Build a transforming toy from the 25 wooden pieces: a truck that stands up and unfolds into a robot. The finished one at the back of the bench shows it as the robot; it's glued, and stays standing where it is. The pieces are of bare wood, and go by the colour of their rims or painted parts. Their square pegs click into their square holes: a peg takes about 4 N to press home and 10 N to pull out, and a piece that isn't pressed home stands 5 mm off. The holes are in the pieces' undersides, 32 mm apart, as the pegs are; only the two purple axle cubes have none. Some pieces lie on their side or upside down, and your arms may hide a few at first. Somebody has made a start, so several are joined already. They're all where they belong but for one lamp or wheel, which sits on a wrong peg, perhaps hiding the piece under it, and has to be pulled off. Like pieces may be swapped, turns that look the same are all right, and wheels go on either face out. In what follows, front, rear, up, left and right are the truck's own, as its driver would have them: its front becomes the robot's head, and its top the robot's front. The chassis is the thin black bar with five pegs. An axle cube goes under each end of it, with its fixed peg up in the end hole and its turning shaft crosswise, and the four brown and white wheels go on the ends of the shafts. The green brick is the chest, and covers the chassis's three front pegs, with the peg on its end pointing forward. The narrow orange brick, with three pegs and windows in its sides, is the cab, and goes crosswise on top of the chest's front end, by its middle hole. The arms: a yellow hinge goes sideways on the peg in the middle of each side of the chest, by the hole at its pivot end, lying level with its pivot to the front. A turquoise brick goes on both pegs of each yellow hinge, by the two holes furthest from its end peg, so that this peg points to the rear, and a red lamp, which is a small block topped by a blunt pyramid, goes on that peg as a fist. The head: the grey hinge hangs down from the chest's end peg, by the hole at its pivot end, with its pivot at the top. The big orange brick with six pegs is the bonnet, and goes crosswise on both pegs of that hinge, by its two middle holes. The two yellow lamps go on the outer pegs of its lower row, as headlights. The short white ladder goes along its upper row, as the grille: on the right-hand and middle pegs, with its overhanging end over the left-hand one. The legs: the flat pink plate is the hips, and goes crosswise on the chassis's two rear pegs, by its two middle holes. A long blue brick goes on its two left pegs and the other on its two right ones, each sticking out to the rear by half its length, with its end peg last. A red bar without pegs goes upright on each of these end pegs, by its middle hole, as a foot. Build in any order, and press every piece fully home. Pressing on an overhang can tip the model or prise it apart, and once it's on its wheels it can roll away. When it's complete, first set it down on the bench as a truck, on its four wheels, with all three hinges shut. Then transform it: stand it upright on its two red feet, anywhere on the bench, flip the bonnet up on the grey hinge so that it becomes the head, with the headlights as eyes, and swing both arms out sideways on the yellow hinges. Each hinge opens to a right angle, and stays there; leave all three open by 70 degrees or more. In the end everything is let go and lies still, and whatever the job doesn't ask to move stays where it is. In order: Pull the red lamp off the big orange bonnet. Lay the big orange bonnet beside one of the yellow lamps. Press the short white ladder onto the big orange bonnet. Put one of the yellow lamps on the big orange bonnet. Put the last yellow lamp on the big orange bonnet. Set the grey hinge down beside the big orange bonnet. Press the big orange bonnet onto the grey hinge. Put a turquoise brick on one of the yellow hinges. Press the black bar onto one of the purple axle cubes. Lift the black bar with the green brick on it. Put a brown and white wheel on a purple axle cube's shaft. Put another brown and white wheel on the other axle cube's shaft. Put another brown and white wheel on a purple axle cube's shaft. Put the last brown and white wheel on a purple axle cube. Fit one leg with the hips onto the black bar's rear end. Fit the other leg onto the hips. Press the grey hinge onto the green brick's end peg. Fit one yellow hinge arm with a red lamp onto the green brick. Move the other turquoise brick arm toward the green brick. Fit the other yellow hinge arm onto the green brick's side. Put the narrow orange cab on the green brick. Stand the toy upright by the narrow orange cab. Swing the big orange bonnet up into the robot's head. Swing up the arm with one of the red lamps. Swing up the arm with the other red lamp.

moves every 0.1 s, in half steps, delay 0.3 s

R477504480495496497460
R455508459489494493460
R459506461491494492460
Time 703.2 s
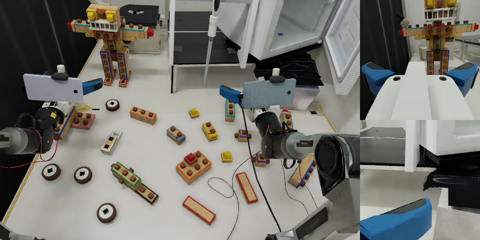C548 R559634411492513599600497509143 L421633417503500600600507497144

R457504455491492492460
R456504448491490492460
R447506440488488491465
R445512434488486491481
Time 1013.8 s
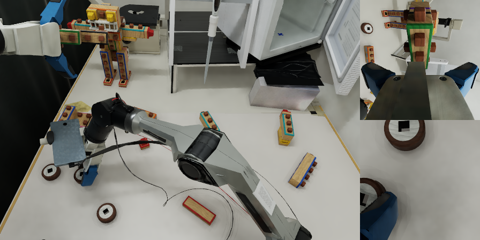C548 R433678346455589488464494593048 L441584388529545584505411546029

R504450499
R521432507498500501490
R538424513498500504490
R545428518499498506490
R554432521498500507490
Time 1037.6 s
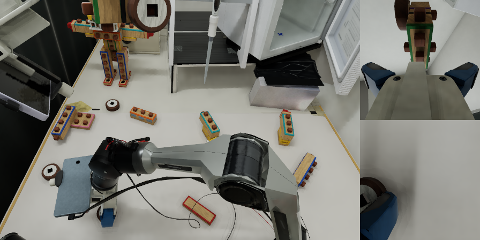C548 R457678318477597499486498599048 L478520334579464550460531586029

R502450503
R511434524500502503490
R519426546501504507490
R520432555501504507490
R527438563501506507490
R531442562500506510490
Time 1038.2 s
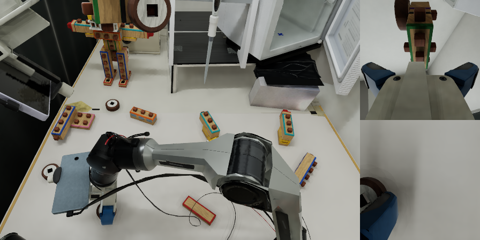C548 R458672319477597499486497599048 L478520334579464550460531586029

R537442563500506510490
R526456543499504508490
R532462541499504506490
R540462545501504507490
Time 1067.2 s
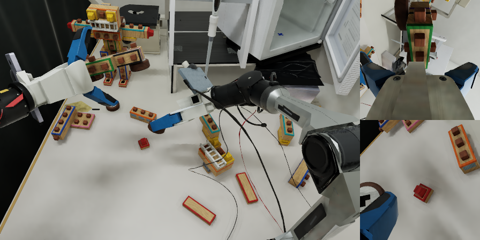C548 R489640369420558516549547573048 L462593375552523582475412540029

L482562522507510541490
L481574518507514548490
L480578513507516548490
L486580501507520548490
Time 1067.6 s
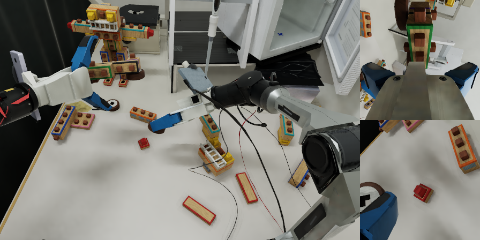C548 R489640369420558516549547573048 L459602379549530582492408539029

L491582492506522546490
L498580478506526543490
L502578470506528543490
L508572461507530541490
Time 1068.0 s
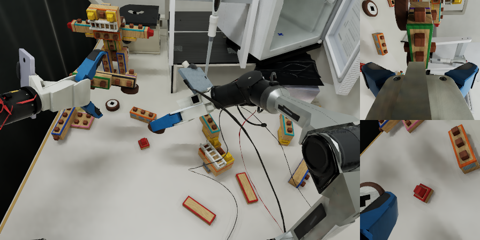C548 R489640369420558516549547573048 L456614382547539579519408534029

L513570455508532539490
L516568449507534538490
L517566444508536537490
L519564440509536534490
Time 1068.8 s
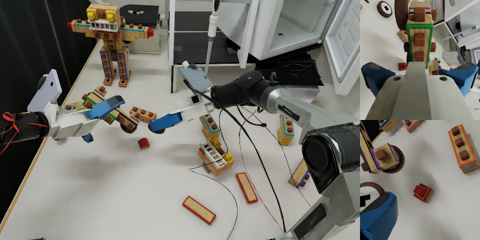C548 R489640369420558516549547573048 L458637369552553567563423513029

L527522463483504485490
L531512471479496476490
L531506478478492472490
L526504485480492475490
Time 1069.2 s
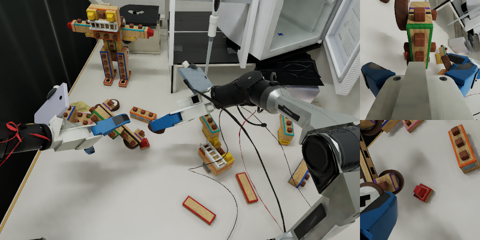C548 R489640369420558516549547573048 L461643363555556561567426507029

L524502486480492475490
L524502489478490472490
L524502489478492472490
L524500489475490471490
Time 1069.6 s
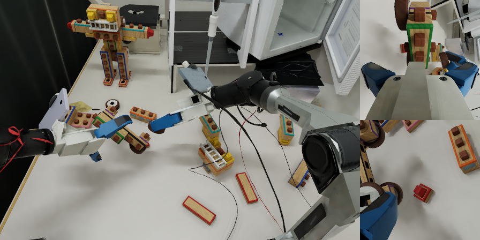C548 R489640369420558516549547573048 L464645360559555559557420518029

L527500489472488468490
L524498489476490473490
L517500489485496481490
L514498489491502489490
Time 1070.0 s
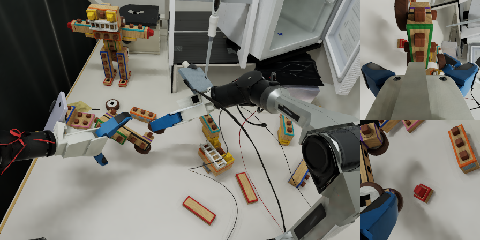C548 R489640369420558516549547573048 L467645360562553558544416530029

L513500487495504494490
L511500489496504495490
L511498489496504495490
L508498491496504495490
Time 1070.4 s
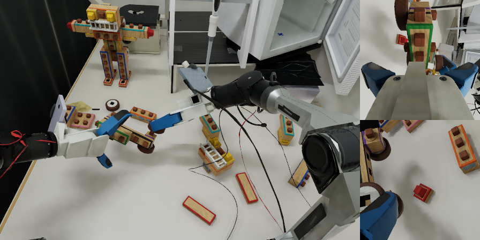C548 R489640369420558516549547573048 L468645360563552557536415537029

L508500494
hold
hold
hold
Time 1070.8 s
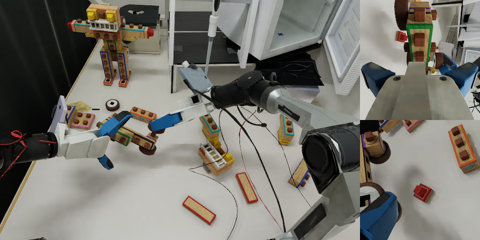C548 R489640369420558516549547573048 L469645358565552555536415538029

hold
R499506498498498501490
R499512498498498504490
R498518497497496505490
R496520495495496507490
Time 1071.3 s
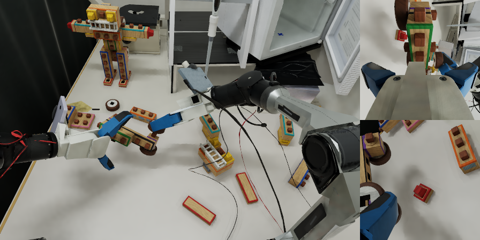C548 R489640369420558516549547573048 L469645358566552555535415538029

R496518495495496504490
R495514491494496502490
R495510491494496502490
R497510490494496502490
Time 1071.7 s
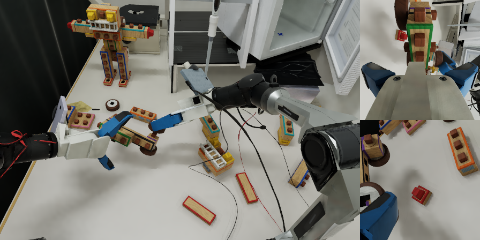C548 R489641370419556516548548574048 L470645358566552555535415539029

R497510490496496501490
R495506491
R498504494
R496502495
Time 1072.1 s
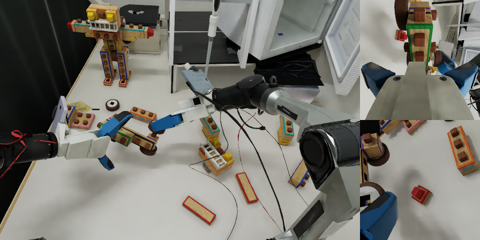C548 R489642370418556515547549574048 L470645358566552555535415539029

R498502497
hold
hold
R498506497
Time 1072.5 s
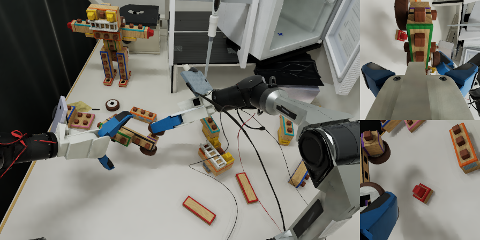C548 R489642370418556514546550573048 L470645358566552555535415539029

R496510495
R495514494498500501490
R493514495
R496510501
R497508502
R500508503
R500508503
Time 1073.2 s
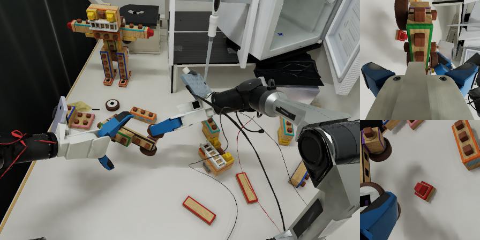C548 R488644368417555513545551573048 L470645358566552555535415538029

R500508503
R500508503
R501508502
R501508502
R500506500
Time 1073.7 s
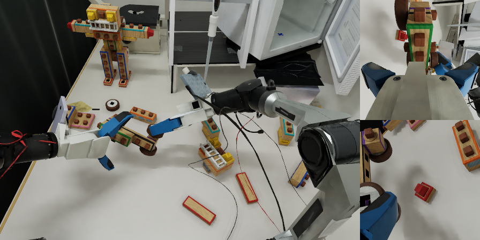C548 R488644368417555513545551573048 L469645358566552555535415539029

R502504499
hold
R502496503
R501496502
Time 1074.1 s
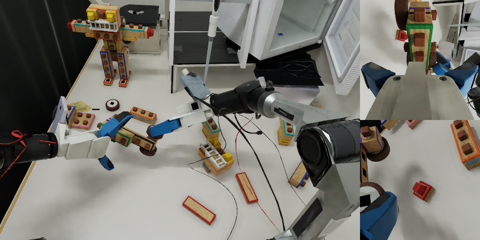C548 R488645368418555513546551573048 L469645358566552555535415539029

R501496502
R501496502
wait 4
R497512487498496497490 L502482506501498494490
R496528475496492495490 L509466511503496490490
R498536468495490494490 L511456514504494486490
R498544461494488492490 L512444519506494482490
R498544458491490492490 L512444519506494482490
R498544458489490493490 L509446518506494485490
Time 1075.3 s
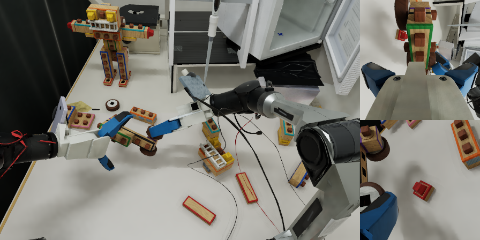C548 R488645368418555513546551573048 L470645358566552555534415539029

R499542460489490493490 L508446517506494485490
R499542460489490493490 L508446517506494485490
R499532470491494495490 L507462512504496489490
R498522478493496498490 L505472509502498493490
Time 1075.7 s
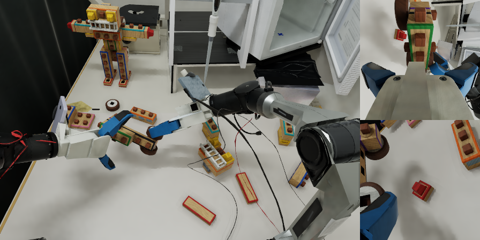C548 R488646368418556513546550574048 L470644358566551555534414539029

R498516484493498498490 L502480506503498495490
R500514487494498499490 L501486504502498496490
R500514487494498499490 L501486504
R500510490 L502490503502500499490
R501506494494500499490 L501494502
R502502499496502501490 L500498500501500502490
R503498500 L499502498
R502494503497502502490 L496506498501502504490
R501494502 L496506498
R500494500 L498504497
R500494500 L499504498
R500496500 L499504498
R500496500 L496504498
R500494500 L496504498
R501496502 L499504498
R500496500 L499504498
L497504500
L497504500
L497506500
L497504500
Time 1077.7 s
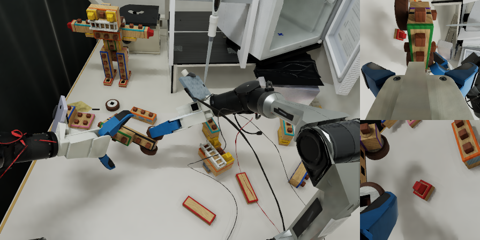C548 R488645368418555513546551573048 L470644358566551555534414539029

L497504500
R498502501502500499529 L497504500
R496506498502500499529 L497504500
R497506500502500499523
R497506500 L506498498
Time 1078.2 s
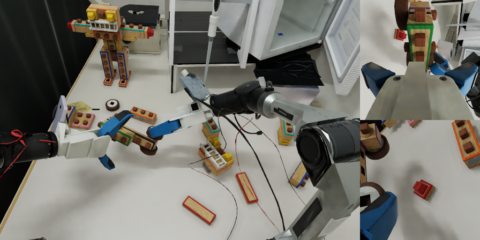C548 R488645368418555512545551573050 L470644358566551555535414539029

R507488499 L506496498
R517472502 L506496498
R501478527509498495500 L506498482493498495490
R484492551515494490500 L508500465491498495490
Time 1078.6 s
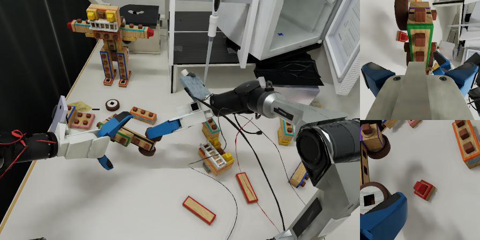C548 R488645368418555512545551573075 L469645358565553555537415538029

R477506551515494490500 L507500464489500496490
R466528554514496489500 L507504451489500499490
R459538558516496488500 L507510441484500500490
R455540563519496488500 L505512438483498501490
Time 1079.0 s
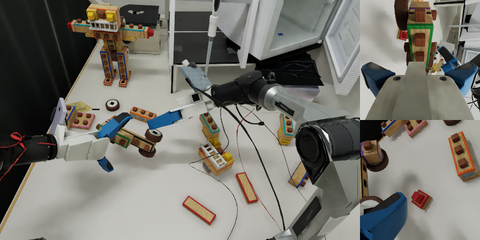C548 R487640373418555514545548575075 L469645356565553555535415541029

R452540566520496490500 L503516436483498501490
R449540568521496491500 L501518440483498501490
R449538565521496491500 L500520444483496501490
R447538565524496491500 L500514464488498501490
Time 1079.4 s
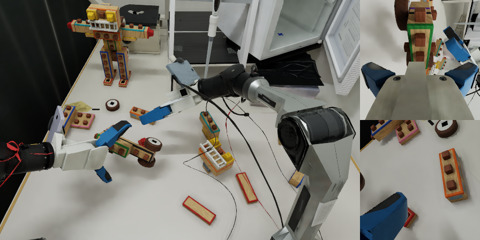C548 R481644382420558515544541580075 L469646348564557552534419547029

R445536566527496492500 L500508480493498501490
R447534565525498493500 L501504492
R448532566526498495500 L502502496
R446530570526498495500 L502502496
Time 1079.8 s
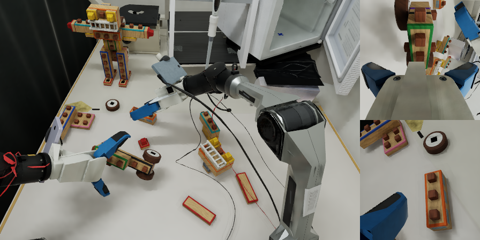C548 R473649390420558517543535583075 L469649341562561549534422553029

R448528566528498496500 L502502496
R446526568529498498500 L502502496
R449524565530498497500 L502502496
R453520560526500497500
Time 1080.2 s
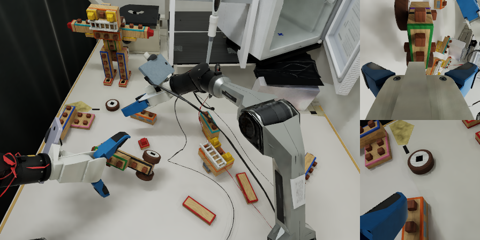C548 R463654401421557522541524588075 L469649341562561549534423554029

R461514548522502498500
R467512539520502500500
R473510534517500499500
R476508531517500499500
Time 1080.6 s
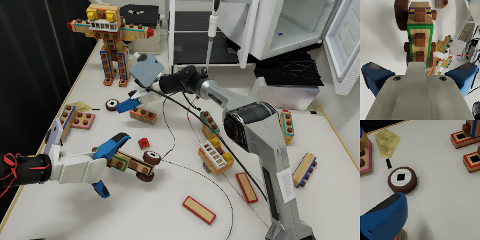C548 R456659410421555527539513591075 L469649340562561548534423554029

R480508526514502499500
R480508523513502497500
R480506520512502499500
R480504520512502499500
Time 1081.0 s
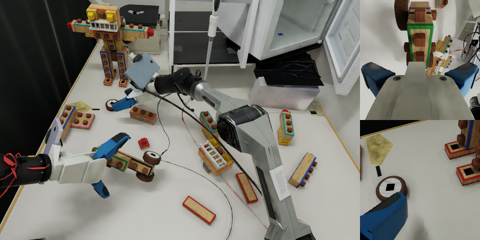C548 R452661415420552529539507592075 L469649340562561548534423554029

R485506520513502497500
R486506518512502499500
R491504515510502497500
R493502511509502498500
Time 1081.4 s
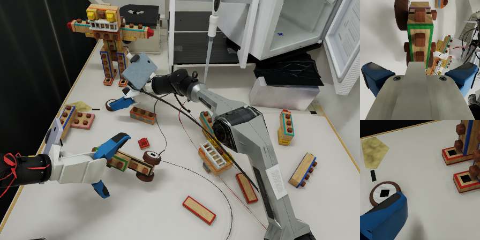C548 R449662417420551531539505592075 L469649340562561548534423554029

R495500509507502499500
R495500509508502497500
R495500509506502498500
R496500508506502498500
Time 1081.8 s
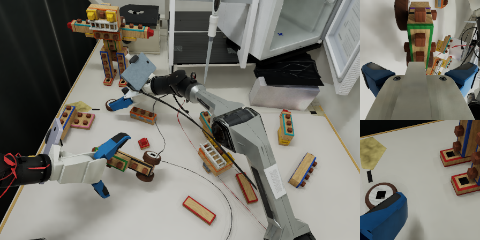C548 R449663418420551532538503592075 L469649340562561548534423554029

R497502505506502498500
R498504504
R500504500
R500504497
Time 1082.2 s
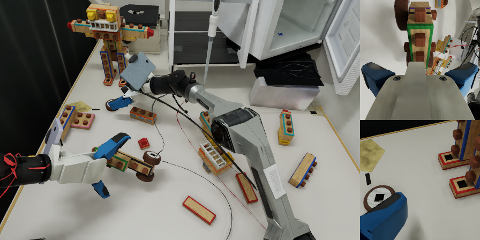C548 R448662419420550533539501592075 L469649340562561548534423554029

R500504497
hold
hold
hold
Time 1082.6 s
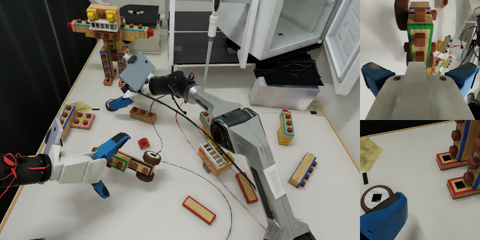C548 R448663419421550534539499592075 L469649340562561548534423554029

R490514503
R482526506
R481528505500498500500
R481526505
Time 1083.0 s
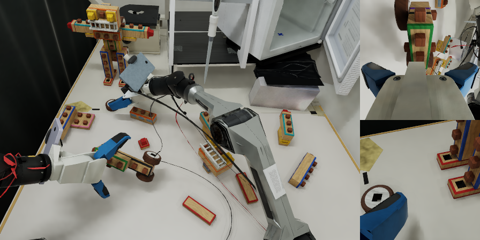C548 R448663419421550534539500592075 L469649340562561548534423554029

R483518508
R483512508
R488510507
R489512506
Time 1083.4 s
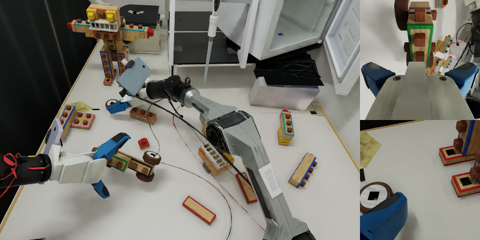C548 R445668419421551533539500592075 L469649340562561548534423554029

R489512506
R491514507
R492512506
R495506507
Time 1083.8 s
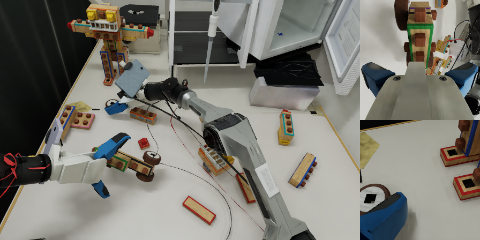C548 R443671420420550533538500592075 L469649340562561548534423554029

R497502505
R499498506
R501496504
R501498504
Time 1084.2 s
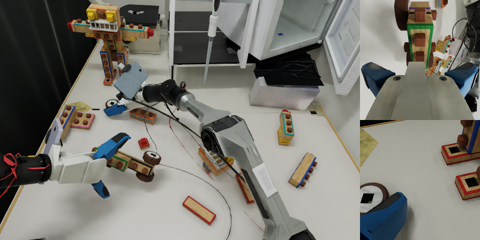C548 R442673420420550533538500592075 L469649340562561548534423554029

R501496504
R500498503
hold
hold
hold
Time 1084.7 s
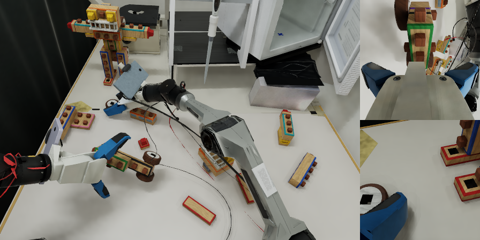C548 R442672420420550533538500592075 L469649340562561548534423554029

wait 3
R500500500500500500460
R500498500500500500460
R500500500500500500460
R500500500500500500460
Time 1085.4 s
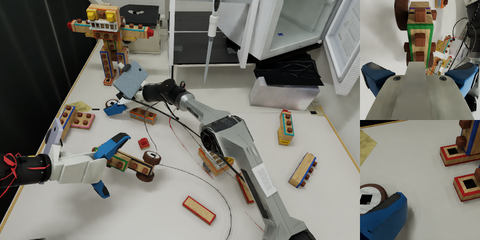C548 R442673421420550533538500592068 L469649340562561548534423554029

R500500500500500500460
R500498500500500500460
hold
hold
